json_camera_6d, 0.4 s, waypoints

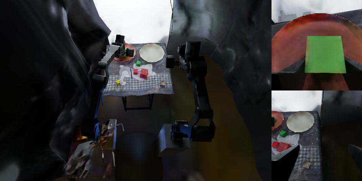R 250 -169 822, 3 -34 94, 100 0 -3, 86. L -99 -303 1171, 12 -20 97, 99 13 -9, 44. Camera 913, -2 -48 -88
{"right": {"position": [0.250, -0.169, 0.822], "rotation": [-0.009, -0.940, -0.342, 1.000, 0.002, -0.031], "gripper": 0.086}, "left": {"position": [-0.099, -0.303, 1.171], "rotation": [0.112, -0.970, -0.214, 0.987, 0.134, -0.091], "gripper": 0.044}}

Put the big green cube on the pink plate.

{"right": {"position": [0.250, -0.169, 0.822], "rotation": [-0.008, -0.940, -0.342, 1.000, 0.003, -0.031], "gripper": 0.086}, "left": {"position": [-0.099, -0.301, 1.173], "rotation": [0.123, -0.971, -0.204, 0.986, 0.143, -0.085], "gripper": 0.006}}
